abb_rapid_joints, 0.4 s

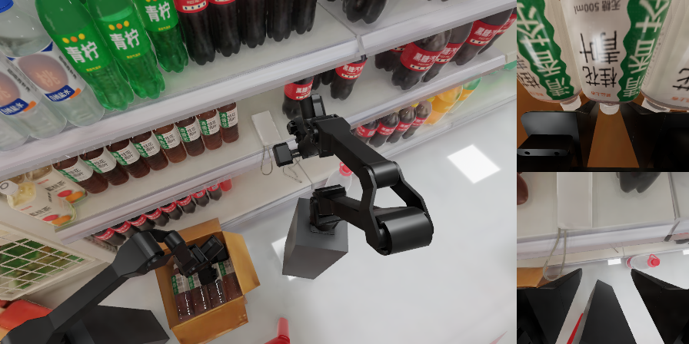R joints -70 56 26 -36 -2 -5, 210 -391 431, 41 -6 -91, -14 -99 0, 74. L joints -2 177 81 20 -12 116, 150 5 34, 27 -16 -95, 13 98 -12, 26. Camera -142 -92 1083, 46 -21 -86, -42 -91 -1
T_ROB_R: MoveAbsJ [-69.5,55.9,26.4,-36.0,-2.3,-4.6], vmax, fine, tool0;
T_ROB_R: g_MoveTo 74.1;
T_ROB_L: MoveAbsJ [-1.8,177.2,81.3,19.6,-12.4,115.9], vmax, fine, tool0;
T_ROB_L: g_MoveTo 25.6;

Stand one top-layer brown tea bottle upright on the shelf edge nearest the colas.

T_ROB_R: g_MoveTo 74.0;
T_ROB_L: MoveAbsJ [-2.1,171.8,77.1,17.4,-13.2,114.6], vmax, fine, tool0;
T_ROB_L: g_MoveTo 20.4;
